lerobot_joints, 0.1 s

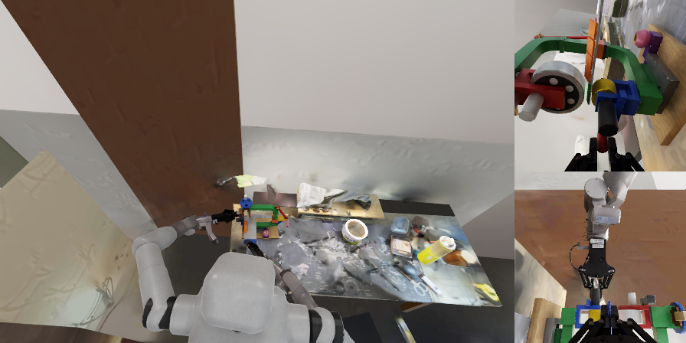R joints -11 33 -35 -111 -76 -9 -8, 361 27 123, 64 76 -1, 0 1 100, 2. L joints -67 35 120 -50 27 -42 57, 523 96 101, 33 -94 -2, -15 -3 -99, 12. Camera -102 -39 1193, 65 4 -76, 8 -100 2
{"right_j1.pos": -11.3, "right_j2.pos": 32.8, "right_j3.pos": -35.1, "right_j4.pos": -110.6, "right_j5.pos": -76.1, "right_j6.pos": -9.3, "right_j7.pos": -7.8, "right_grip.pos": 3, "left_j1.pos": -67.1, "left_j2.pos": 34.8, "left_j3.pos": 119.9, "left_j4.pos": -49.9, "left_j5.pos": 26.9, "left_j6.pos": -42.4, "left_j7.pos": 56.6, "left_grip.pos": 18}

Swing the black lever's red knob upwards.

{"right_j1.pos": -11.3, "right_j2.pos": 32.8, "right_j3.pos": -35.1, "right_j4.pos": -110.6, "right_j5.pos": -76.1, "right_j6.pos": -9.3, "right_j7.pos": -7.8, "right_grip.pos": 0, "left_j1.pos": -66.2, "left_j2.pos": 34.1, "left_j3.pos": 120.0, "left_j4.pos": -48.7, "left_j5.pos": 27.4, "left_j6.pos": -42.5, "left_j7.pos": 57.5, "left_grip.pos": 13}
